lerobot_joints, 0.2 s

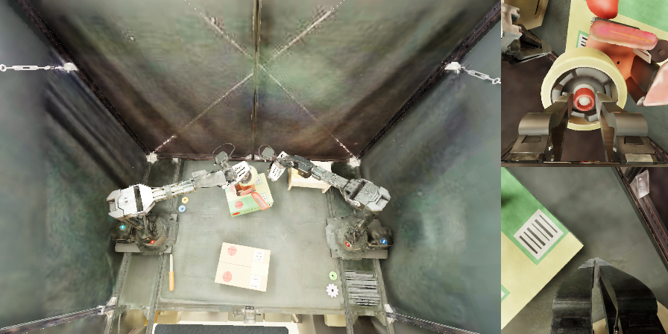R joints -43 11 12 14 37 -24, 313 -83 122, 22 45 -87, 89 -46 -1, 0. L joints 22 4 6 21 51 -110, 237 43 212, 45 -33 -83, -42 74 -52, 24. Camera -175 8 1137, 44 0 -90, 2 -100 1
{"right_j1.pos": -43.1, "right_j2.pos": 11.3, "right_j3.pos": 12.5, "right_j4.pos": 14.3, "right_j5.pos": 37.4, "right_j6.pos": -24.3, "right_grip.pos": 0, "left_j1.pos": 22.4, "left_j2.pos": 4.4, "left_j3.pos": 6.3, "left_j4.pos": 21.2, "left_j5.pos": 50.7, "left_j6.pos": -110.2, "left_grip.pos": 43}

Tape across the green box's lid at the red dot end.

{"right_j1.pos": -41.7, "right_j2.pos": 11.1, "right_j3.pos": 12.8, "right_j4.pos": 13.4, "right_j5.pos": 36.8, "right_j6.pos": -22.8, "right_grip.pos": 0, "left_j1.pos": 26.5, "left_j2.pos": -4.7, "left_j3.pos": 16.6, "left_j4.pos": 18.2, "left_j5.pos": 33.8, "left_j6.pos": -105.3, "left_grip.pos": 0}
